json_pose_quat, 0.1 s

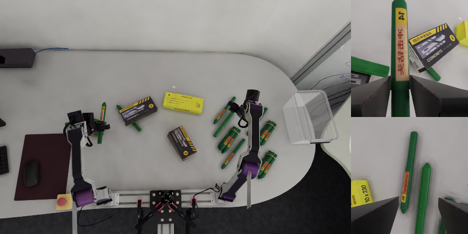R 420 -377 158, 31 3 -95, -54 -82 -20, 48. L 360 320 167, 49 -27 -83, -5 -96 28, 21. Camera -7 14 1301, 33 -6 -94, -2 -100 5
{"right": {"position": [0.420, -0.377, 0.158], "rotation": [0.060, -0.943, 0.293, -0.145], "gripper": 0.048}, "left": {"position": [0.360, 0.320, 0.167], "rotation": [0.143, 0.956, 0.013, 0.256], "gripper": 0.021}}

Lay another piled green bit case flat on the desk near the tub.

{"right": {"position": [0.415, -0.352, 0.162], "rotation": [0.089, -0.944, 0.280, -0.148]}, "left": {"position": [0.356, 0.281, 0.171], "rotation": [0.179, 0.949, 0.017, 0.260], "gripper": 0.000}}
